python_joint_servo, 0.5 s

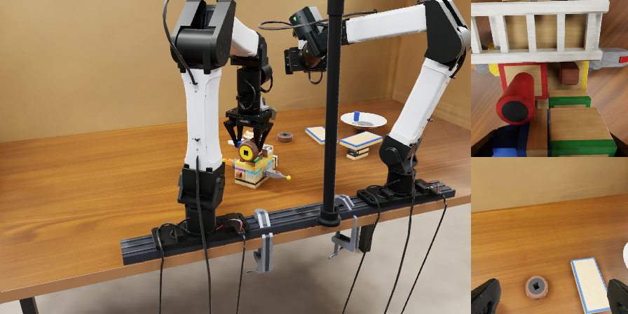R joints 30 75 61 -22 41 20, 372 -160 268, 86 -25 -45, -26 -96 5, 72. L joints -40 93 70 -67 0 12, 210 66 113, -1 0 -100, -80 -59 1, 63. Camera -722 420 517, 87 -30 -40, -33 -95 -1
right.servo_j([0.516, 1.302, 1.064, -0.380, 0.712, 0.357])
right.gripper.move(0.072)
left.servo_j([-0.694, 1.629, 1.223, -1.175, 0.001, 0.212])
left.gripper.move(0.063)

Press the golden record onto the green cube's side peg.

left.servo_j([-0.692, 1.635, 1.207, -1.173, 0.005, 0.215])
left.gripper.move(0.023)
